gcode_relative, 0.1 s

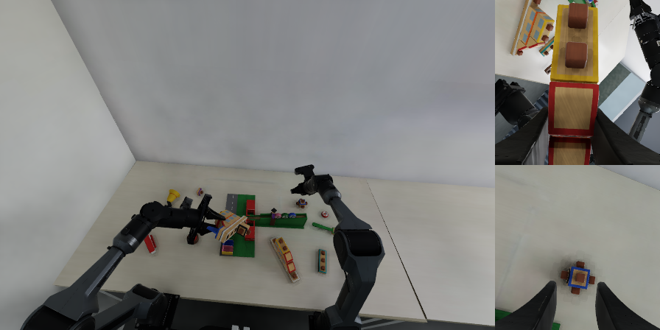R 492 -247 170, 51 -1 -86, 27 -95 17, 30. L 209 94 306, 19 -84 -51, 62 -29 72, 31. Camera -93 -7 906, 69 4 -72, 10 -99 3

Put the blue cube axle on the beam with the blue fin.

T1 G91 G1 X4.3 Y-4.3 Z-12.2 A1.3 B2.8 C-1.6 S28.8
T2 G91 G1 X0.0 Y0.0 Z0.0 A0.0 B0.0 C0.0 S0.0
